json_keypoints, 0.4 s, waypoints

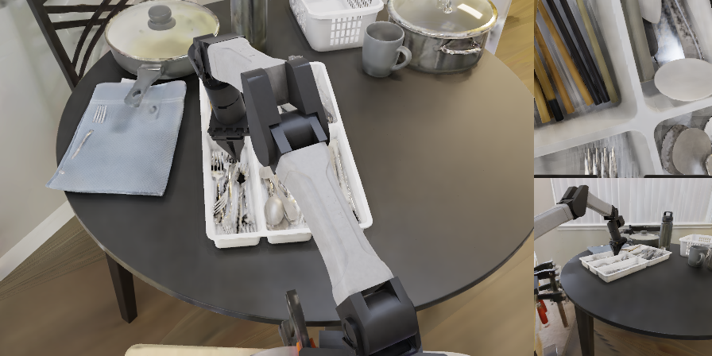R 477 221 32, 27 -14 -95, -11 -99 12, 3. Camera -354 125 819, 70 3 -71, 5 -100 0
{"arm": {"points": [444.6, 238.4, 146.5, 477.9, 232.4, 30.8, 475.5, 210.0, 33.5]}}

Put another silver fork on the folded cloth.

{"arm": {"points": [426.8, 232.9, 212.9, 460.8, 226.5, 97.6, 458.5, 206.8, 99.7]}}
